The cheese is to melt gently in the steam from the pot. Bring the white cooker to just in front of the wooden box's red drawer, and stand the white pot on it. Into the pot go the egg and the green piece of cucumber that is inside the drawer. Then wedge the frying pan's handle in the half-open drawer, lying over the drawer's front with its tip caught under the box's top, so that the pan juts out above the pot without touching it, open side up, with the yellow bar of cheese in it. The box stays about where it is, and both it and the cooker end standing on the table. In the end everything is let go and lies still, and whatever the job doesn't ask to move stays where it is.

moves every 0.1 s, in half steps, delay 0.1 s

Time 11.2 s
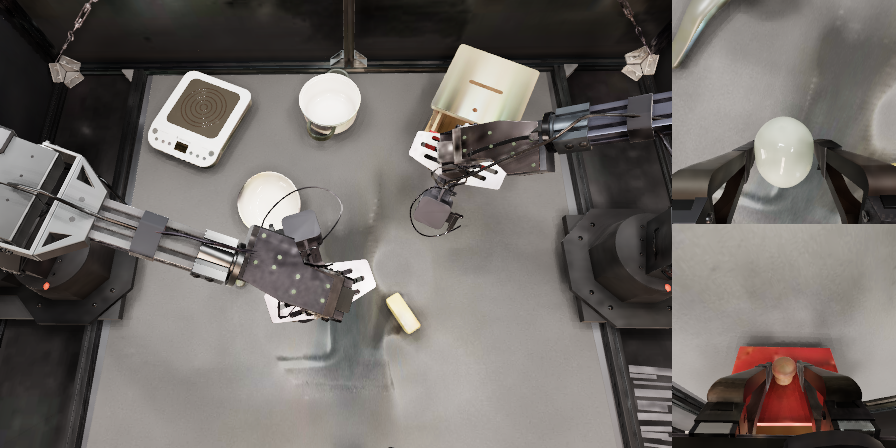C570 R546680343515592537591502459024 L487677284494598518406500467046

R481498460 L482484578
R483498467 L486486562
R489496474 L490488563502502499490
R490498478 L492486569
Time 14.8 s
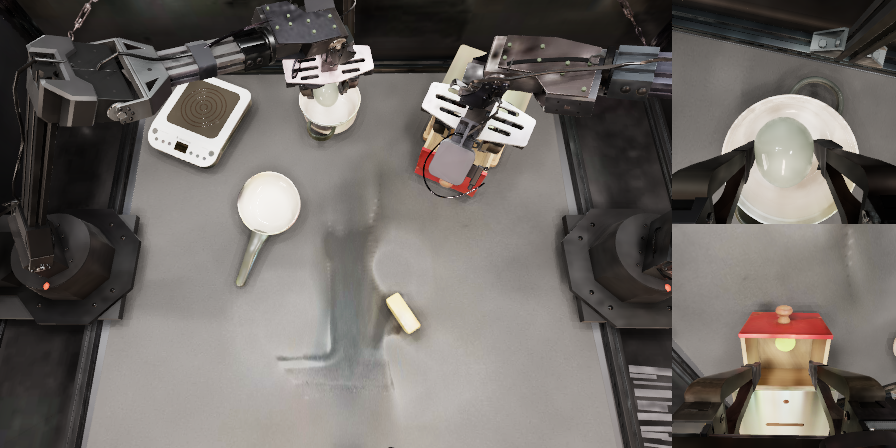C570 R546658341506599513591500458047 L489679380494597525402499480046

R518510536482502509500 L510512514505502495490
R515510531484504509500 L509510512505502495490
R510512522487502506500 L505510509
R506510515490502503500 L504508505
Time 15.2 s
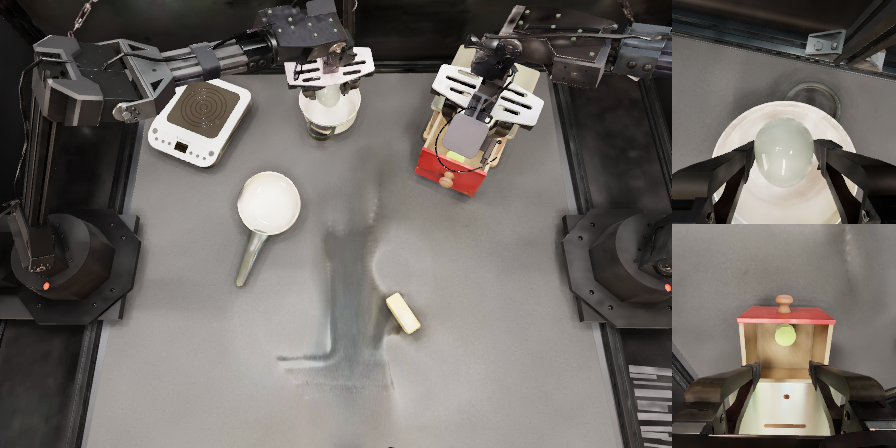C570 R548659346501600504591501458047 L490681381496596526402501481046

R502512506 L502508506
R501516502 L503510503
R500520500 L502512506
R504524499 L503514503
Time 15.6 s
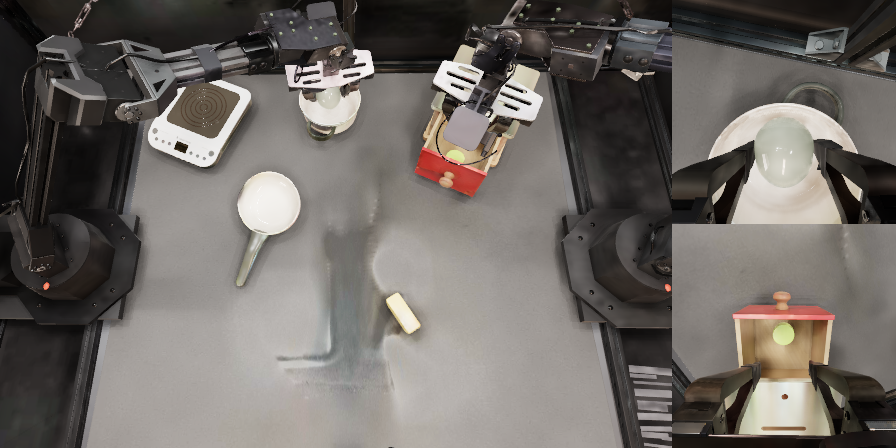C570 R548660348499600502590502457047 L490683382496596527402501481046

R505526496 L502514506
R507522496 L502508506
R508516498 L502504506
R510512497 L502500506
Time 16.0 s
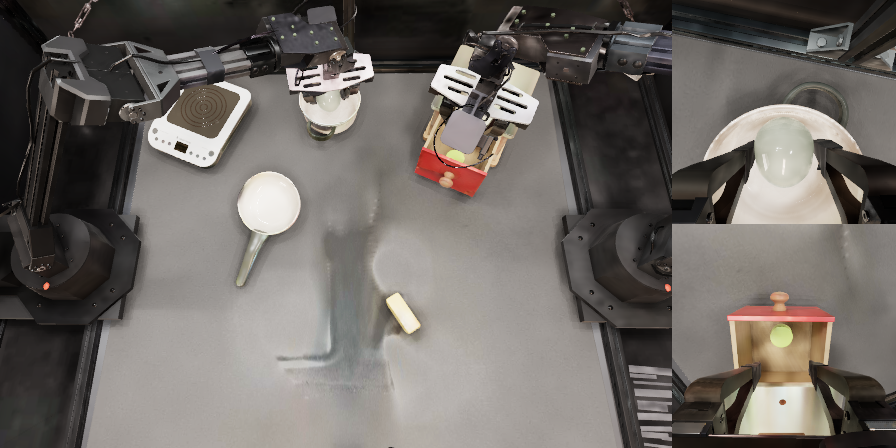C570 R548662348499600502590502457047 L490685382496596527402501481046

R507510496 L503498503
R507510496 L503496503
R509510495 L503496503
R505508496 L502496501
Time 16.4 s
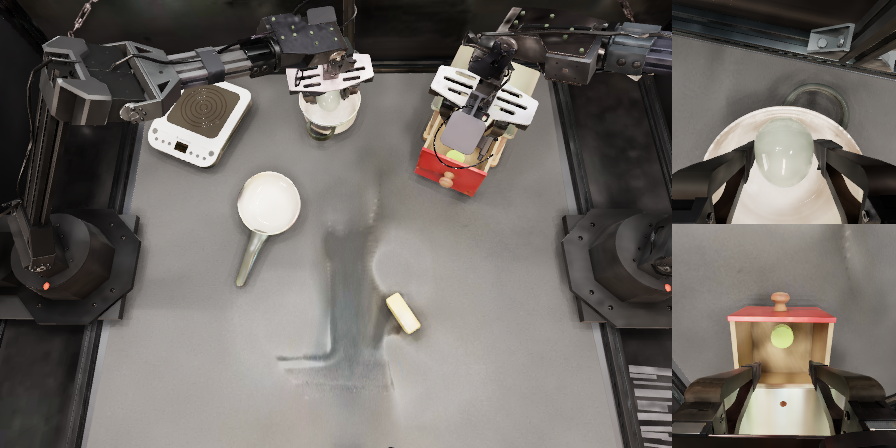C570 R548663348499600501590501457047 L490686382496596527402501481046

R506506498 L501496504
R502504499 L501498502
hold
hold
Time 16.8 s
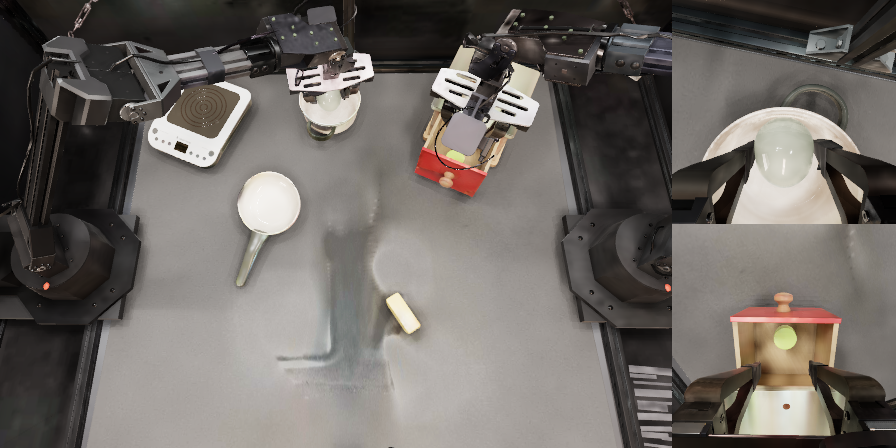C570 R549664348500600500590500457047 L490686382496596527402502481046

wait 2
L501498502500500500514
L502498499500500500506
L500498500500500500505
hold
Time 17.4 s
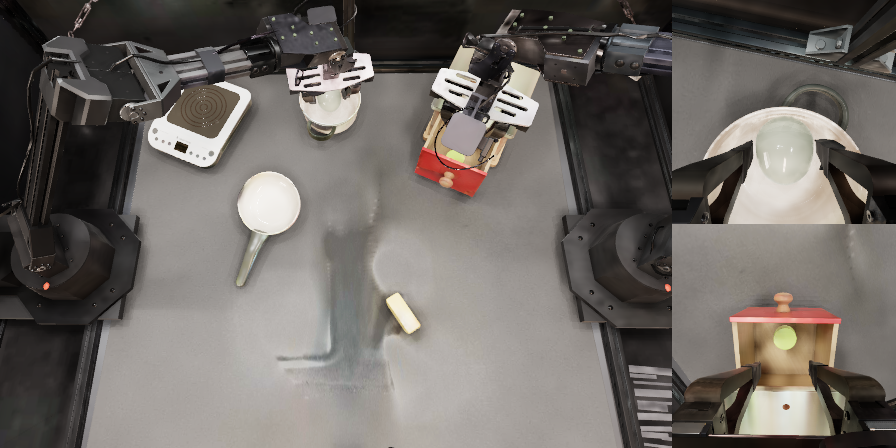C570 R549664348500600500590500457047 L490686382496596527402502481050

hold
hold
R497514497 L503482495
R496532495500502500500 L503466489
R495552495 L506440478498498499500
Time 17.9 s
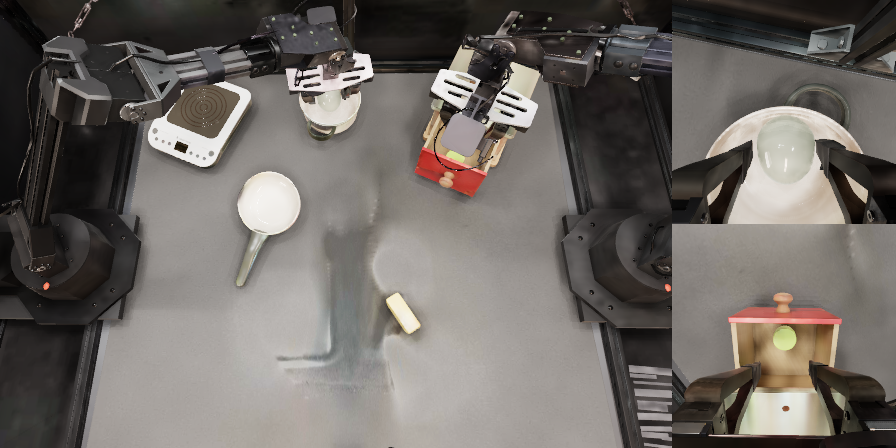C570 R548665348500600500590500457047 L490685382495596527402501481050

R495564495 L509420471497498497500
R496546495 L514432474
R496542495 L515444457498498494500
R498546494 L513448441498496492500
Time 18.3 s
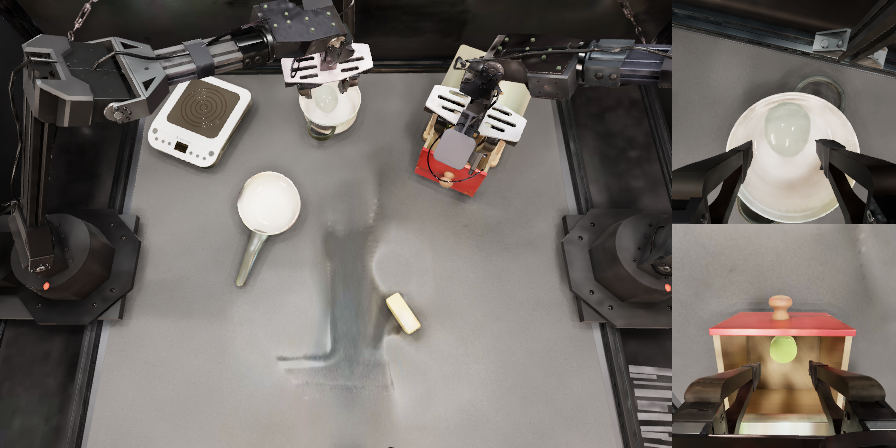C570 R548674348500600500590500457047 L489676379495597525402500478050

R498546494 L511452433496496495500
R499538496 L508464423495496495493
R497532497 L502476417493496498493
R499528496 L500482417495496497500
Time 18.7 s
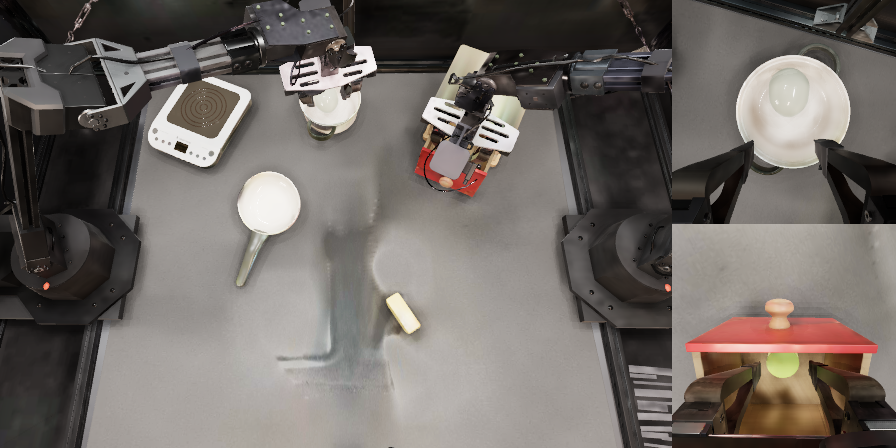C570 R548681347500600500590500457047 L490669368497597523403503474047

R501518498 L501488413495496497500
R501508498 L502492408493494498500
L501494411493496498500
L502498410493496498500
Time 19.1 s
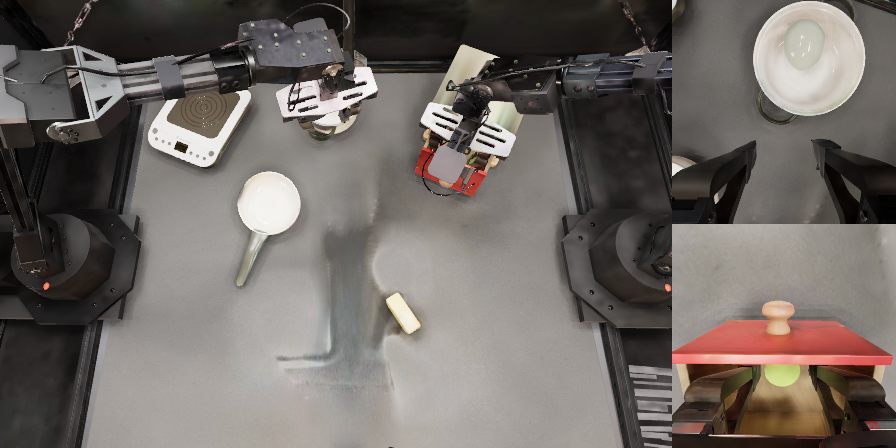C570 R548684347499600500590501457047 L490667354498598520405504470044

L502500410493496498500
L501502413493496498500
R499500496500500500460 L505502412493496498500
R498498499500500500460 L507504411493496498500
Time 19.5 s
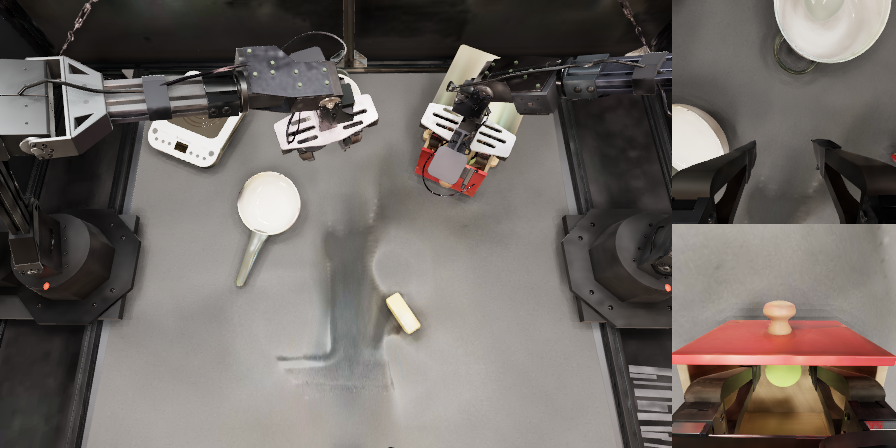C570 R548684347500600500590500456040 L491666340498599516406504466044

R499500498500500500467 L509504412493496498500
R499500498500500500470 L513506409494496500500
R498498501500500500471 L515506409494494500500
R500498500500500500471 L516504413494496500500
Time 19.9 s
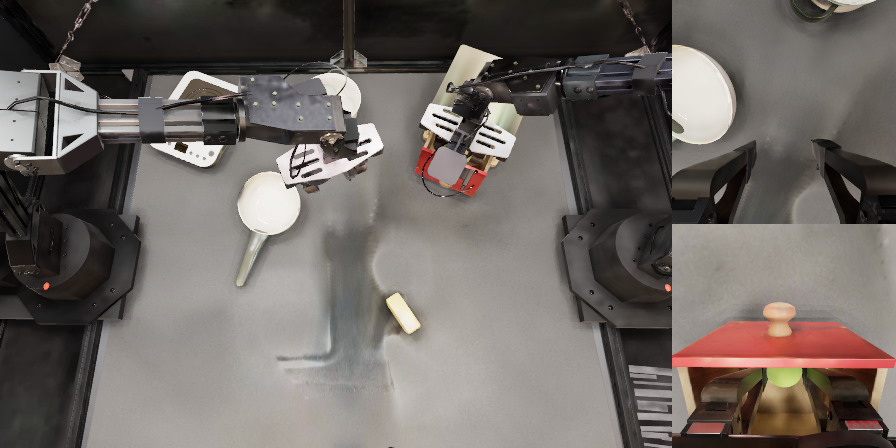C570 R548684347500600500590500456030 L493666326500599513408505462044

L520506414494496500500
L527508416494494500500
L531508417494496500500
L538506419494496500500
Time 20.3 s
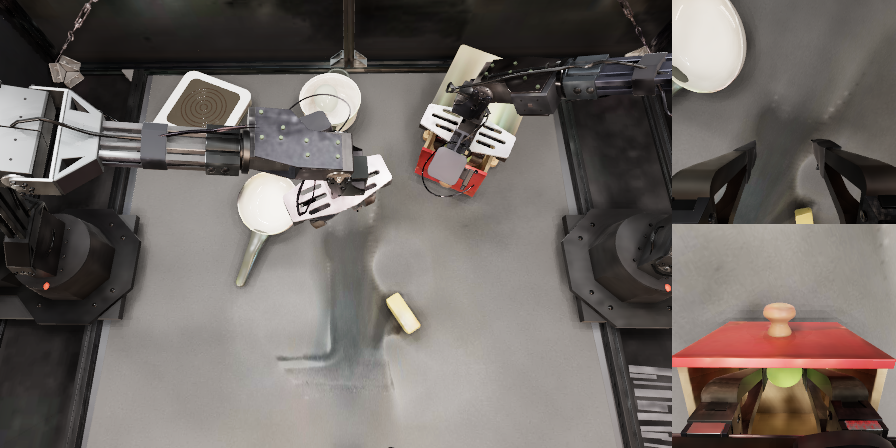C570 R548684347500600500590500456030 L496666312500600510409504458044

L542508420494496500500
L544508424494494500500
R498486501 L548510425492494500500
R500476500 L552508426492494500500
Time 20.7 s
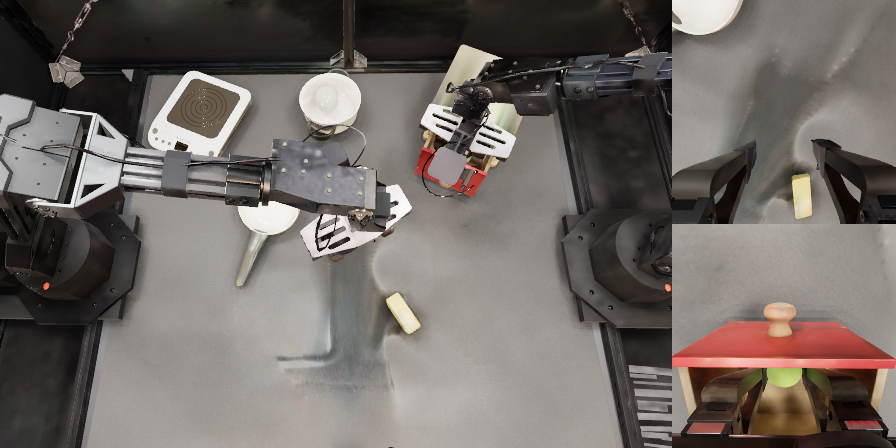C570 R548684347500600500590500457030 L503667300501600506411504454044

R497466503 L551510430494496500500
R493442504 L554512431494496500500
R493422504 L556512431493494498500
R493416504 L551514434494494500500
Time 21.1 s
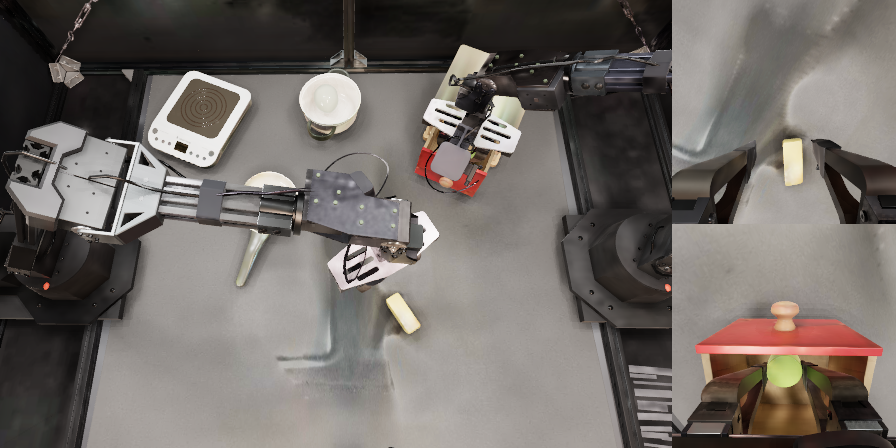C570 R549679346501600499590499457030 L512668289501600503413503450044

R495424504 L543518445494496500500
R495436504 L532522456494498502500
R493446504 L525520464494498500500
R493456504 L519518470
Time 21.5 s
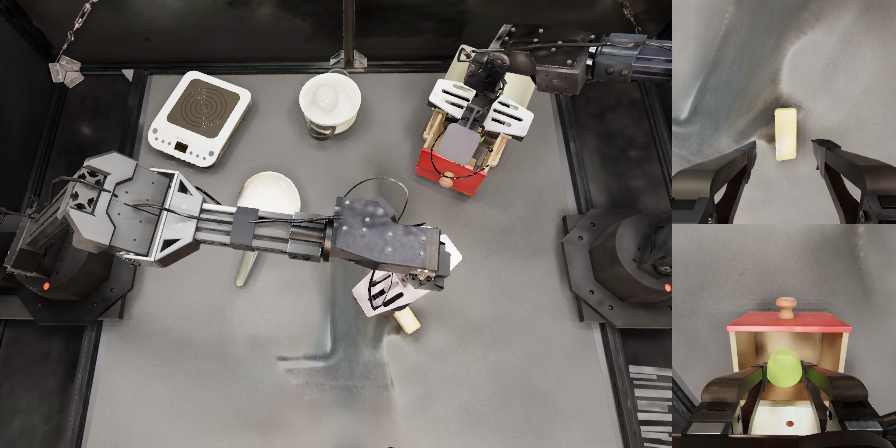C570 R549667346502600500590498456030 L519670281502600500415502448044

R490462503 L516516475496498499500
R494470502 L510510476
R492474502 L505512482
R494474502 L502516485
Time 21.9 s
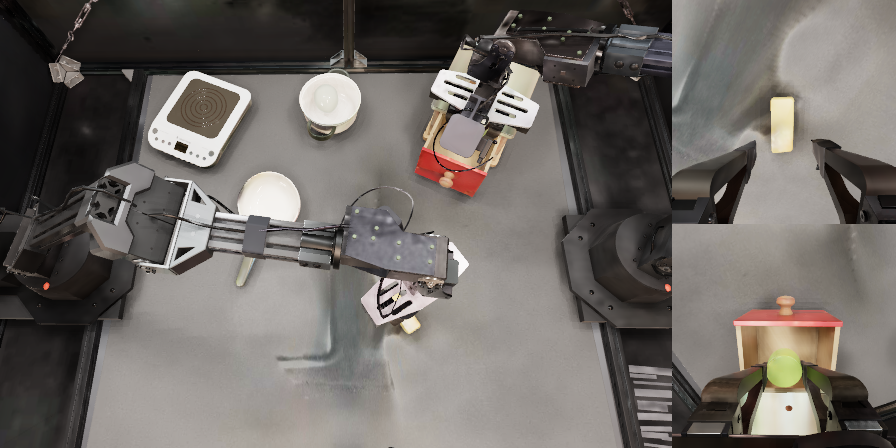C570 R549663346502600500590498456030 L522673279502600499416501446044

R492474502 L503518487
R493474504 L499522490
R493474504 L497522488
R495482504 L495520489
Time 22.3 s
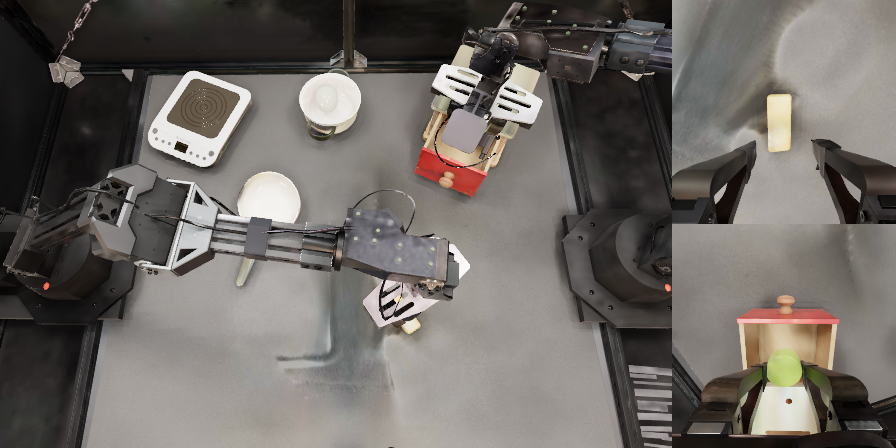C570 R549660347502600500590498456030 L523674279504600498416502446044

R492486502 L495516489
R492490502 L493514489
R492490502 L495512489
R492490502 L493512489
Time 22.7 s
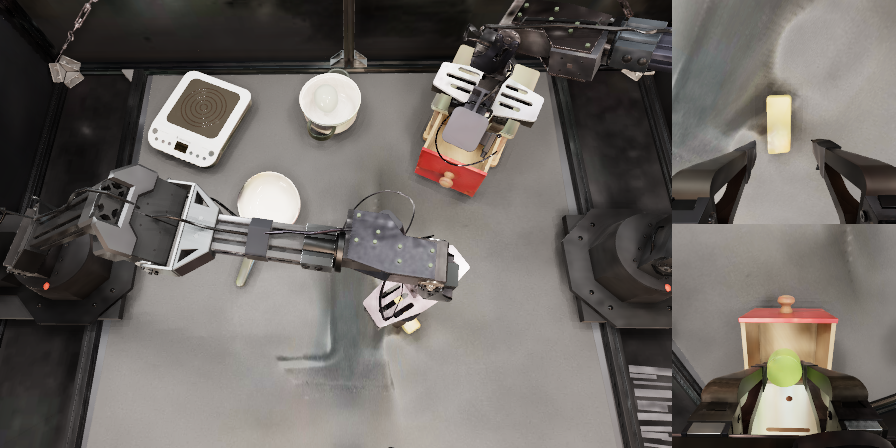C570 R549659346502600500590498456030 L523675279504600498416502446044

R495490504 L493510489
R494492502 L495508491
R499496502 L496506493
R499498502 L499502496
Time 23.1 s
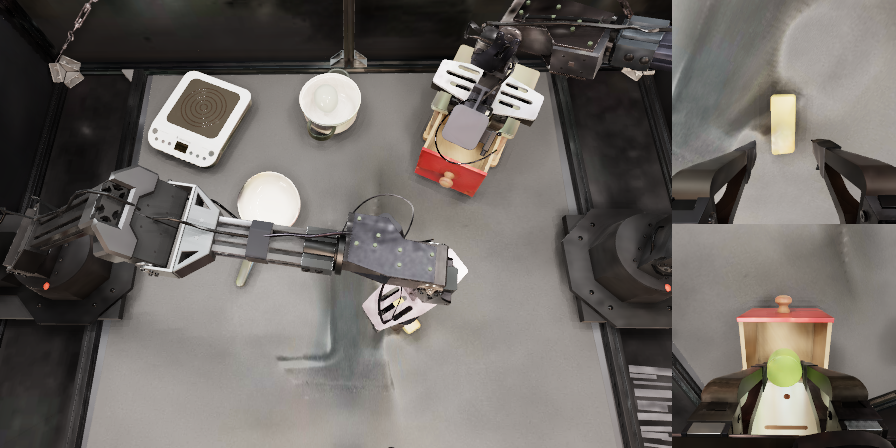C570 R548658347500600500590500456030 L522676278503600498416501446044

hold
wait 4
R492500486 L501514502
R486502471 L501526502
R473502445500502500490 L499542502
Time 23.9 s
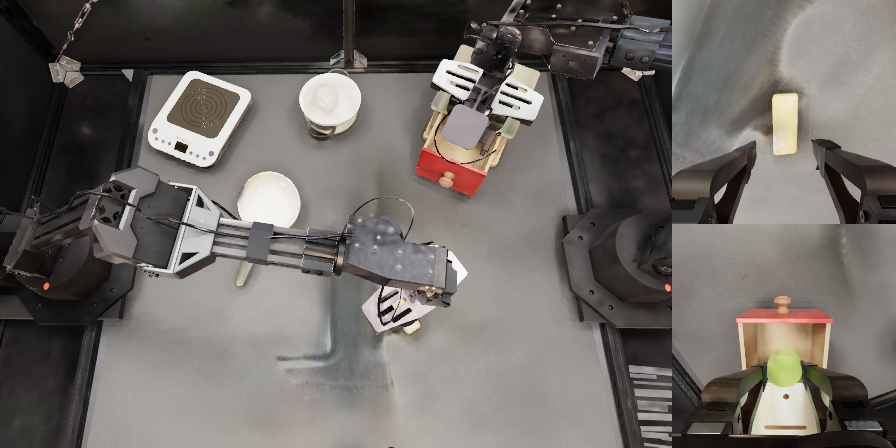C570 R547658346500600500590500456030 L522677277502600498416501447044

R467504430 L501546502
R470510429 L501544502
R478536442 L501538502
R485562452 L501530504
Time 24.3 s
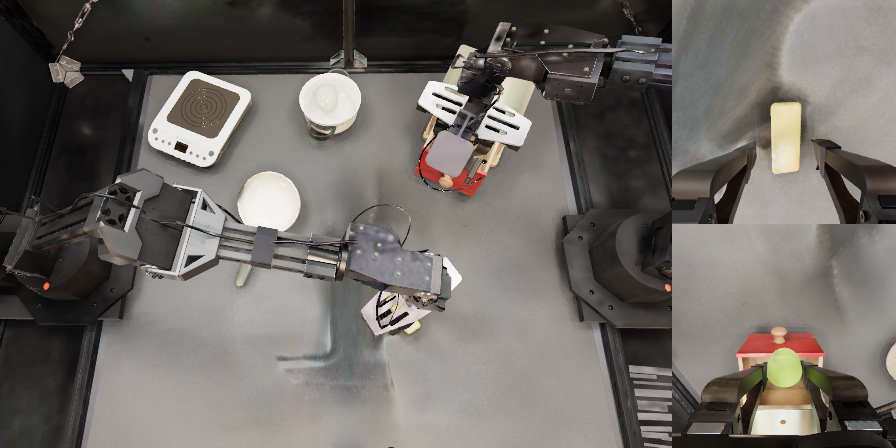C570 R541658336498600501590502456030 L522685277502600498415501447044

R494558469 L501520504
R508552498 L501510502
R520546521 L501504502
R531536539
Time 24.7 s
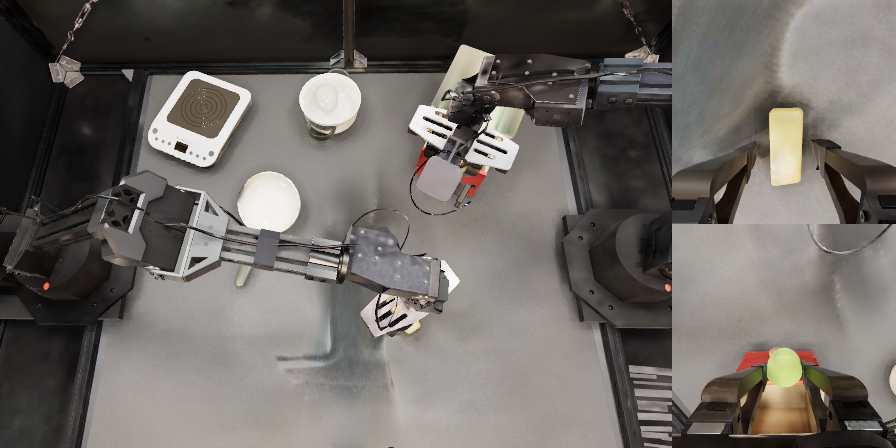C570 R539664332497600501590503456030 L522688277502600498415501447044

R536524550
R533518545 L501500502501498502460
R531518539 L501500502501498502460
R523518523 L504498499500500500470
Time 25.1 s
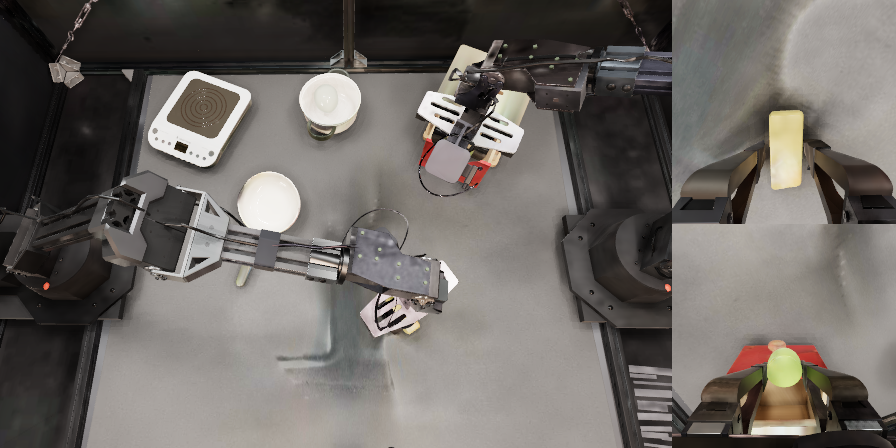C570 R543666340498600501590503456030 L521689277501600498416500446027

R515516510 L506494500499500498477
R502510491497496497490 L506494498499500498477
R492506479499492498490 L504496499499500498477
R467502484499486498490 L502496499
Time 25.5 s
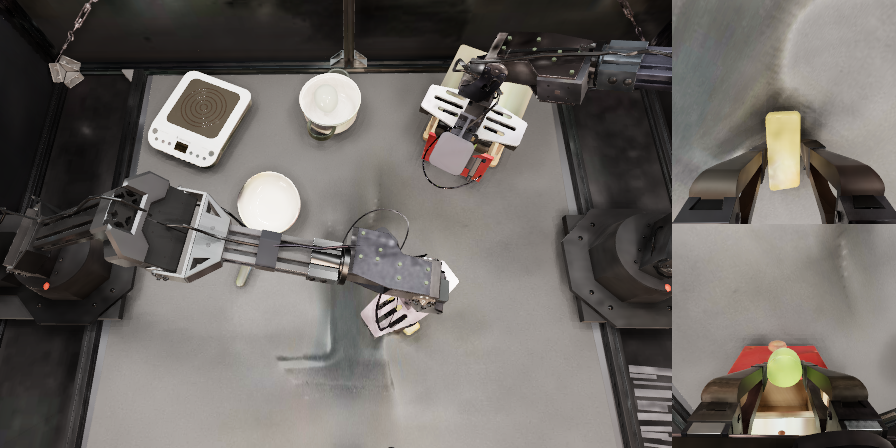C570 R544666342498600501590503457030 L522688277501600498416500446023

R442498491500480500490
R428496511502478499490 L498482501502504499490
R424498525502478499490 L494468502502508499490
R444500522502482499490 L497464503501508498490
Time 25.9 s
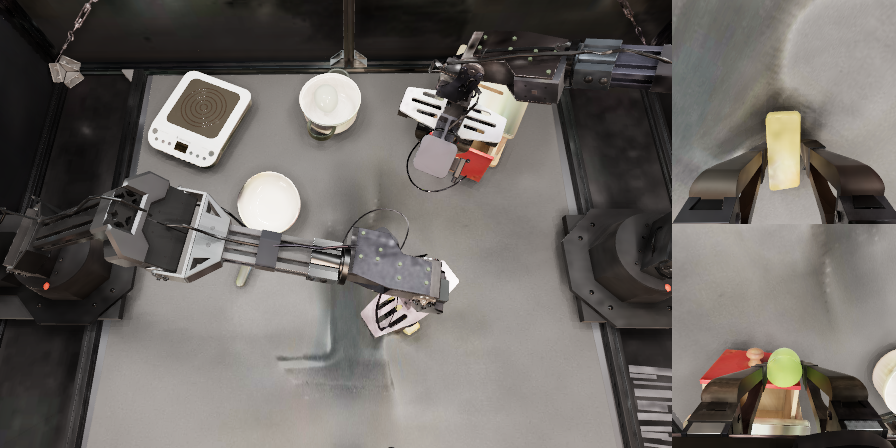C570 R534664342496600502594504467030 L521688277501600498415500447023

R449502524502484499490 L476454511503514495490
R446504531502484499490 L449452518505520495490
R443502534502484499490 L433454520507524494490
R446504538502484499490 L425466522507524494490
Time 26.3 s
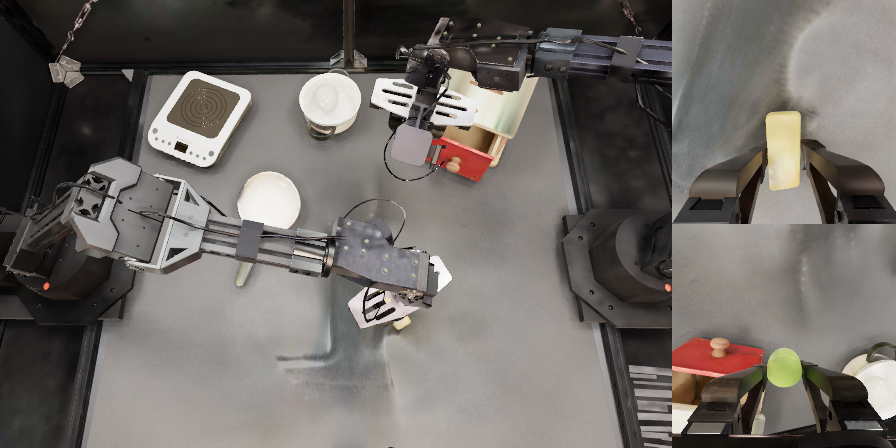C570 R524664347495600503597505478030 L516682279502600500411502454023

R448504539502486499490 L419476524507526496490
R449504541502486499490 L416482525508526498490
R465504530500490500490 L440490516506518498490
R465504530502490499490 L440492523506518498490
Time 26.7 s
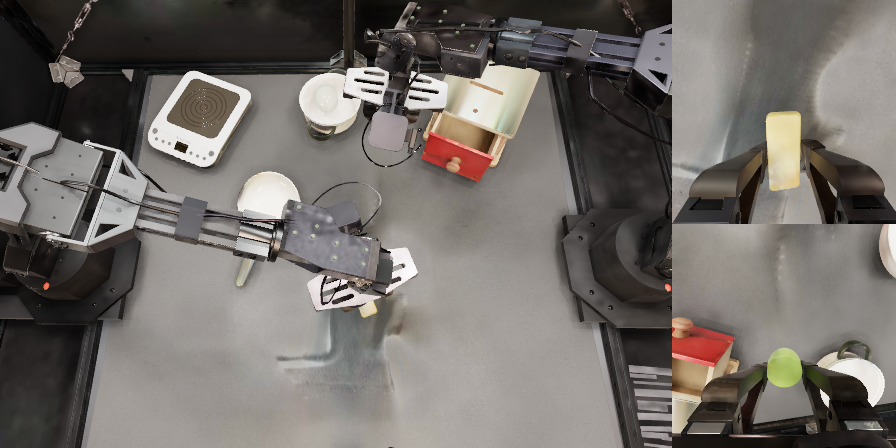C570 R515663353494600503599506487030 L504678283505600503406506467023

R460506536502488499490 L431494529506522500490
R451504540502486499490 L423490536508524500490
R467504530502492499490 L441494528506516500490
R469508529502492499490 L444494538506516500490
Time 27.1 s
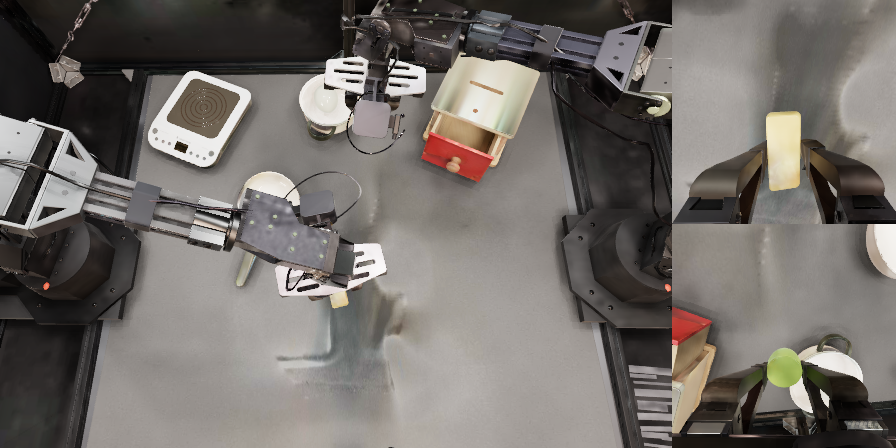C570 R507664359493600504600507495030 L493676287507600505402508480023

R459512534502488499490 L436496546506520500490
R453516540502486499490 L427496559508522500490
R469510529502490499490 L446498544506516500490
R474518526502490501490 L449500547507516502490
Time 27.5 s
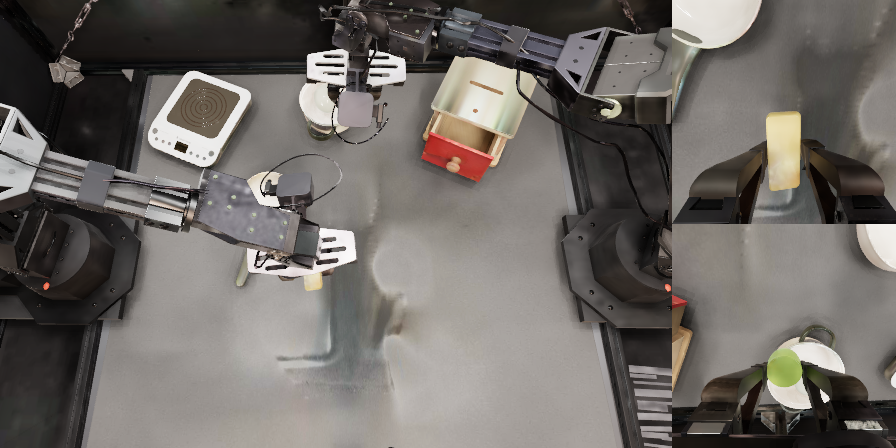C570 R500666365493600504600507503030 L484673293510599507401510492023

R472526526502488501490 L444502555507520502490
R465532530502486501490 L437498567509522502490
R475520521502490501490 L454502552507514502490
R485522514502492499490 L455506554507514504490
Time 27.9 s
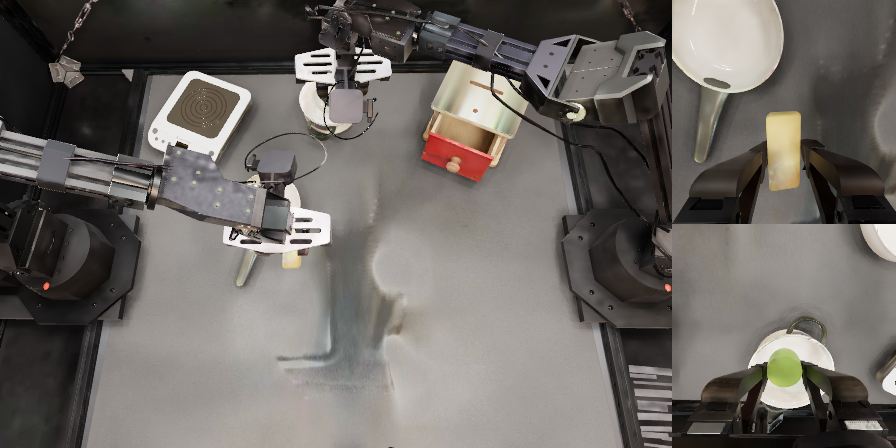C570 R495670369492600505599508510030 L476671302511599510401511503023

R487524514502492501490 L450508559509520504490
R487532512502490501490 L443506573509524504490
R491522511502494499490 L457508555507516502490
R493522506502496501490 L463524554507516504490
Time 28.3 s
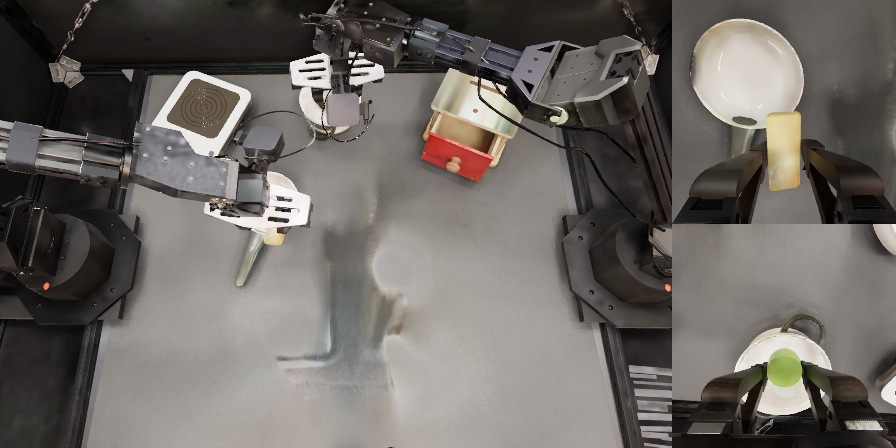C570 R492675371491599505598508516030 L469670312513598513402511516023

R497524505502496501490 L464538551507520504490
R501528502 L465542553510522506490
R505524503 L472534541507514504490
R506526500 L483536521505510505490
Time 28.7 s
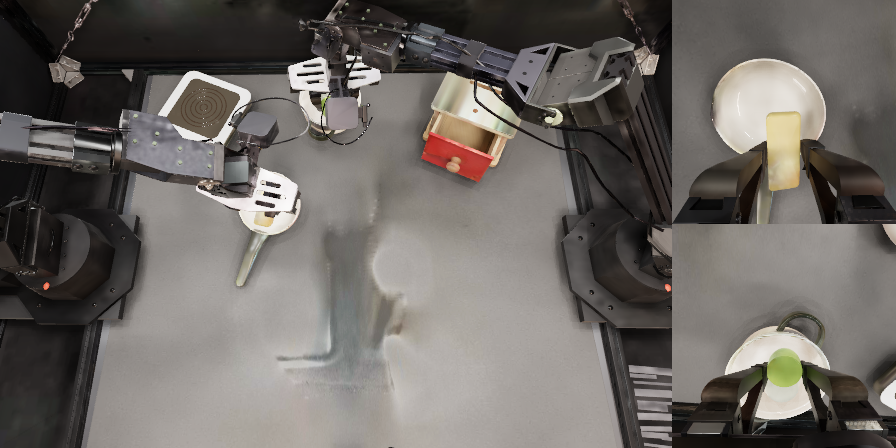C570 R491677372489599506598509519030 L465674320515598516404510527023

R506528500 L489542513504510505490
R506530500 L491544511504510505490
R508526500 L488542509502508506490
R508518498 L488534508502506506490
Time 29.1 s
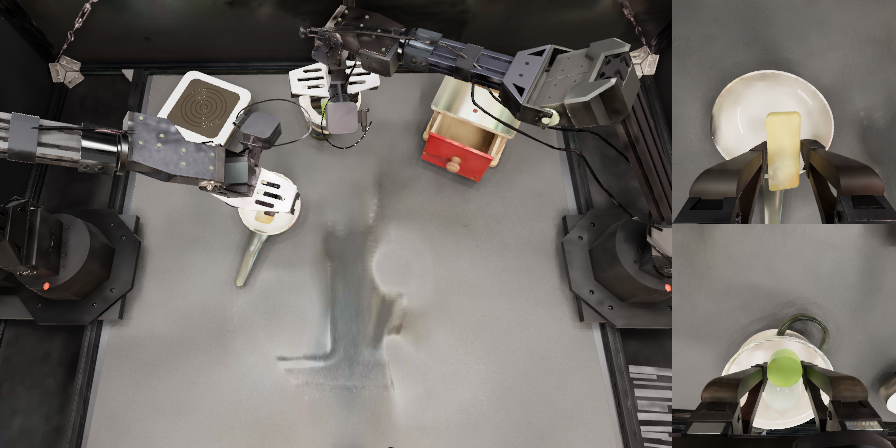C570 R491681372489599506598509519030 L465678322516597517406510532023

R506518498 L487532506502502506490
R508518500 L487532506500502506490
R508520498 L487534506500500506490
R506520500 L488534508
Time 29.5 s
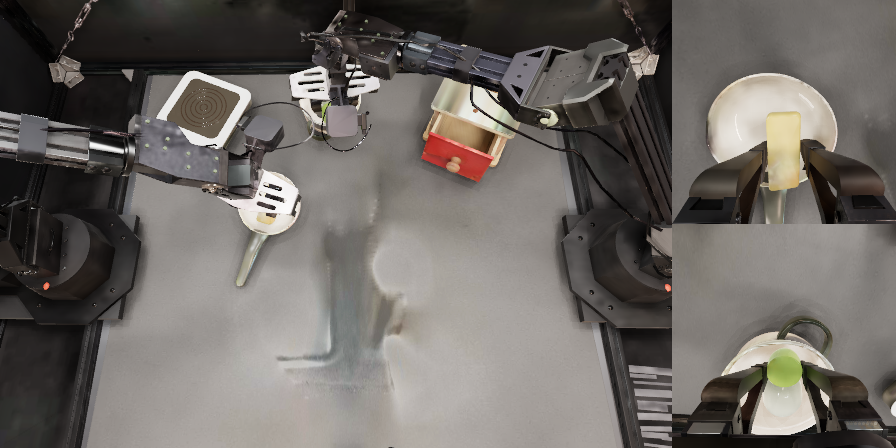C570 R491683372489599506598509519030 L466680323516597518406510534023

R506520500 L489532505
R506516500 L487528506
R508510500 L486522502
R508508498 L484520502500500506490
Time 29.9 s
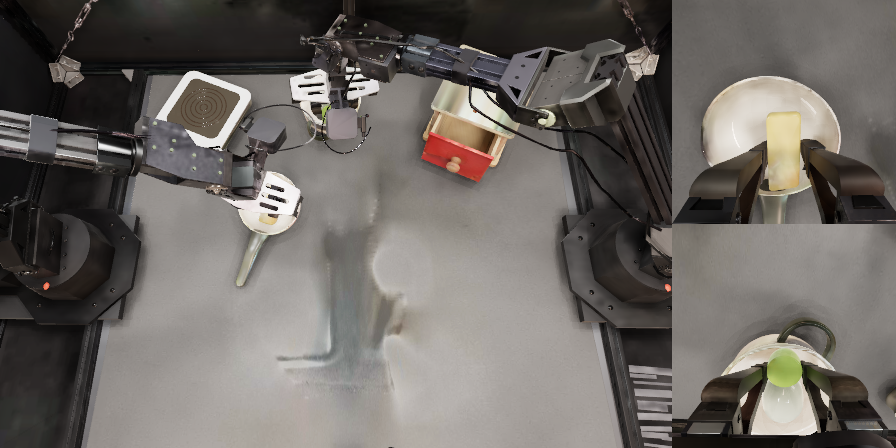C570 R491685372489599506598509519030 L466682323516597518406509534023

R506506498 L484520502
R508506500 L484520502
R506504500 L484518502
L490512501
L492508502
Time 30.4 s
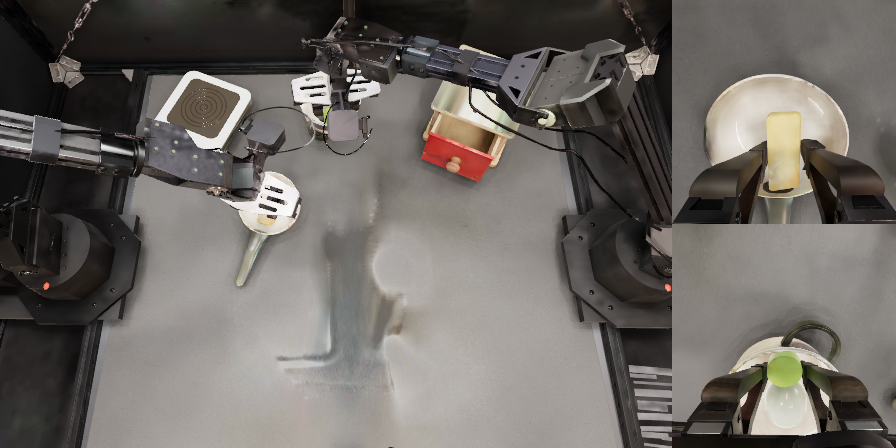C570 R492686372490599506598508519030 L465684324515597518406508534023

L496504501
hold
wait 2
R500496500500498500514 L499502498500500500514
R498496499500498500508 L499502498500500500512
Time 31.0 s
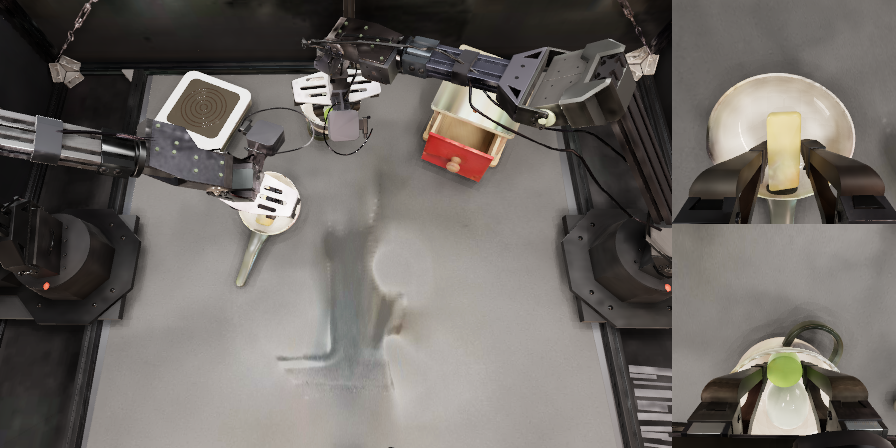C570 R492686372491599506598508519030 L464685324514597518406507534024

R498496499500500500506 L500500500500500500510
hold
hold
hold
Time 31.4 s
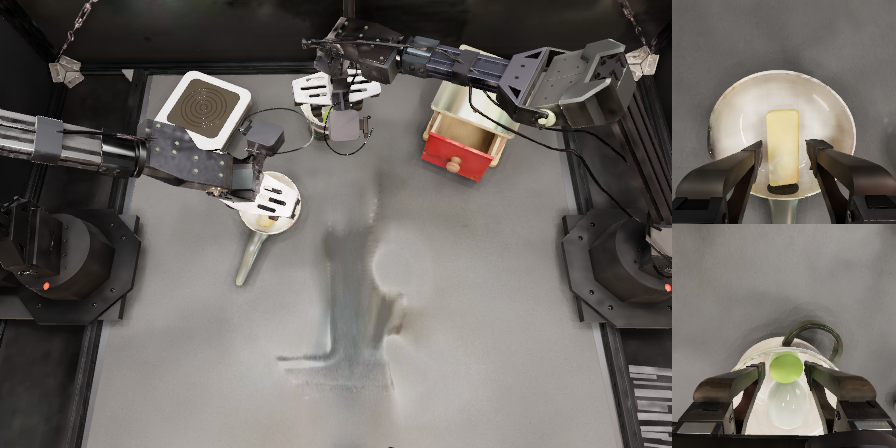C570 R492686372491599506598508519038 L464685324514597518406507534034

R496480499 L497486497
R498468501 L496470495
R498440501499500502500 L490452494497492497500
R499416502 L489444497494486493500
R506400509498500507500 L485450506494482493500
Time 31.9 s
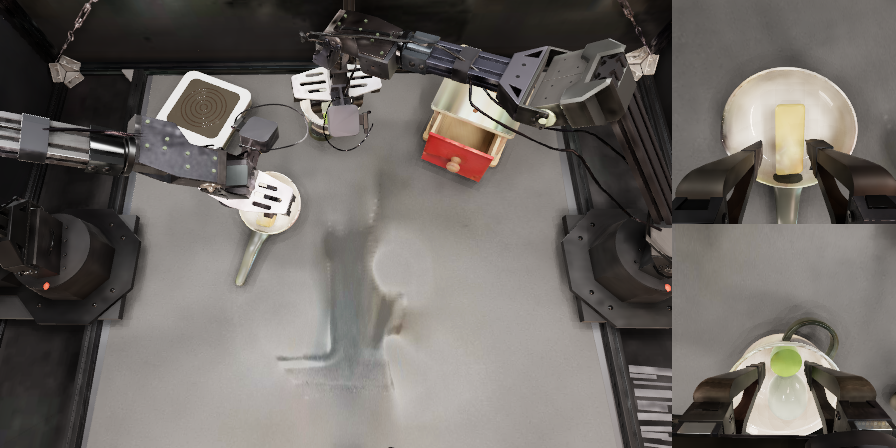C570 R492681372492600505598507519038 L462681323513598517405507531034

R515396517498500507500 L481456513494478491500
R518404522498500507500 L480464518494478491500
R539428537497500505492 L468472525492474494500
R550446548498500507492 L458478530490472494500
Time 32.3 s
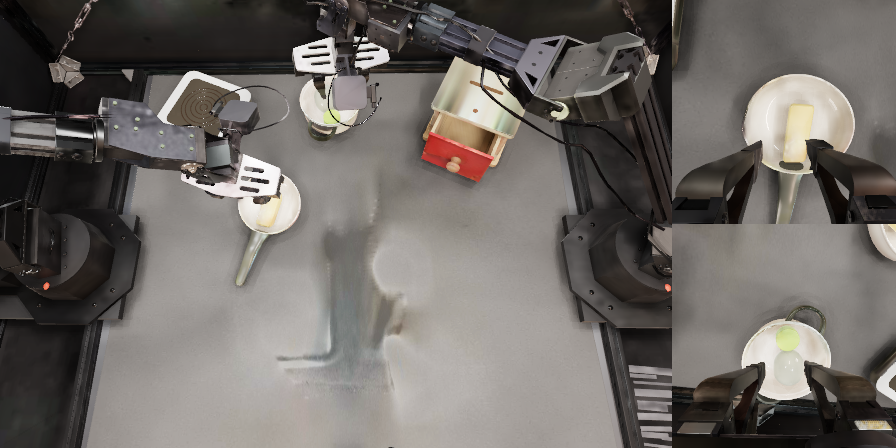C570 R495668373491600502598509519036 L459674325515598515403512519034

R547462543498502507500 L464484526493476496500
R535506530 L466490528493478496517
R521546515497500503500 L464492528493480496517
R512564507 L463492531492478494510
